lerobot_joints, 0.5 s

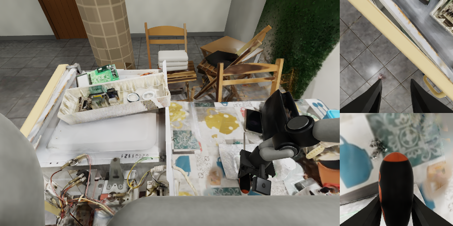R joints -59 62 -94 -99 -44 -30 -35, 308 -209 72, -14 17 -98, 32 94 12, 34. L joints -70 96 -52 -97 33 40 -72, 415 483 430, 27 -21 -94, -62 -78 0, 36. Torso joints 700. Base. Camera 66 58 649, 69 -1 -72, -1 -100 1
{"right_j1.pos": -59.0, "right_j2.pos": 61.7, "right_j3.pos": -93.6, "right_j4.pos": -98.9, "right_j5.pos": -43.9, "right_j6.pos": -30.2, "right_j7.pos": -35.1, "right_grip.pos": 38, "left_j1.pos": -70.3, "left_j2.pos": 96.3, "left_j3.pos": -52.1, "left_j4.pos": -96.7, "left_j5.pos": 33.4, "left_j6.pos": 39.9, "left_j7.pos": -72.5, "left_grip.pos": 40, "t1.pos": 699.6, "forward.pos": 0.0, "left.pos": 0.0, "turn_left.pos": 0.0}

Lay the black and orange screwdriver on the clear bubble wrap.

{"right_j1.pos": -52.7, "right_j2.pos": 54.4, "right_j3.pos": -86.9, "right_j4.pos": -83.6, "right_j5.pos": -44.2, "right_j6.pos": -36.0, "right_j7.pos": -31.6, "right_grip.pos": 0, "left_j1.pos": -70.3, "left_j2.pos": 96.3, "left_j3.pos": -52.1, "left_j4.pos": -96.7, "left_j5.pos": 33.4, "left_j6.pos": 39.9, "left_j7.pos": -72.5, "left_grip.pos": 40, "t1.pos": 699.6, "forward.pos": 0.0, "left.pos": 0.0, "turn_left.pos": 0.0}
